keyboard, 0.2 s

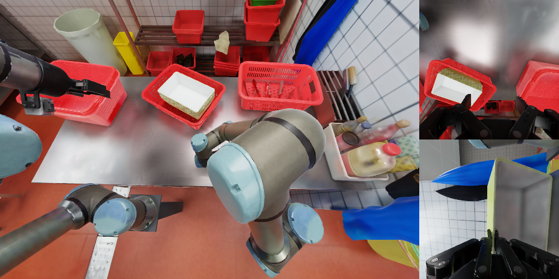R 238 606 208, 98 -21 6, 21 98 1, 6. L -385 346 326, 2 88 47, -100 0 4, 87. Camera 753, -1 91 41, 100 1 0

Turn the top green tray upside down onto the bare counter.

R> a20 f16 s1 j4 x6
